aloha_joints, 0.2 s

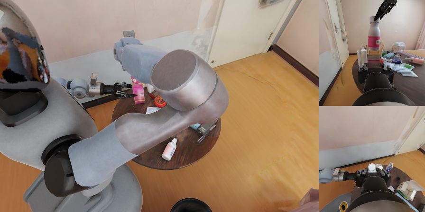R joints -108 -68 93 115 142 -24 24, 431 140 265, 37 53 -76, 81 -59 -1, 38. L joints 92 -38 -26 -124 -38 3 5, 420 152 77, 80 -55 -26, -57 -82 0, 61. Camera 54 -456 870, 40 44 -80, 74 -67 -1
[1.607, -0.669, -0.453, -2.162, -0.658, 0.044, 0.086, 0.59, -1.880, -1.181, 1.622, 2.005, 2.470, -0.418, 0.414, 0.36]

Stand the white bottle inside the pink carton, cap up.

[1.607, -0.669, -0.453, -2.162, -0.658, 0.044, 0.086, 0.55, -1.890, -1.202, 1.579, 2.021, 2.448, -0.371, 0.403, 0.26]
